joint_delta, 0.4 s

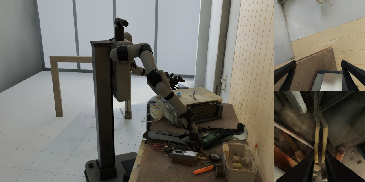R joints -8 69 -35 -66 -50 -20 -25, 328 -555 14, 14 -16 -98, 93 37 8, 19. L joints -14 22 -14 -67 92 2 4, 674 266 138, 91 -5 -42, 35 -45 82, 88. Torso joints 601. Base. Camera -484 -1721 906, 33 88 -34, 94 -35 0

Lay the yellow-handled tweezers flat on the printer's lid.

R463622407344594571480481 L500500500500500500500501 B500500500
